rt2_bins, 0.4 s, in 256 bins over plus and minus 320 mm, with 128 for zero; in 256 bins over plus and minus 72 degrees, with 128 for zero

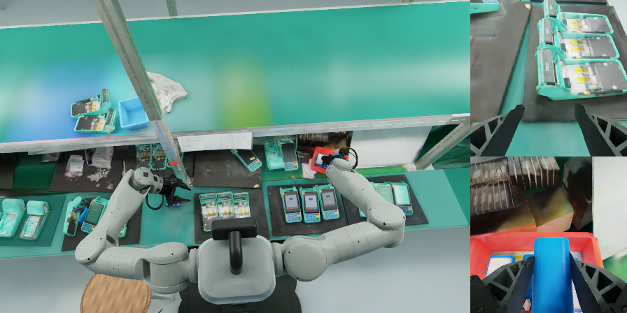R 502 -527 93, 62 -32 -71, -45 -89 0, 36. L 362 199 94, -1 -67 -74, -100 -1 3, 58. Camera -132 -7 1327, 48 -2 -88, -7 -100 -2

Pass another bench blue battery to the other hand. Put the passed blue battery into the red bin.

0 128 128 128 128 128 128 186 129 164 123 154 126 131 76
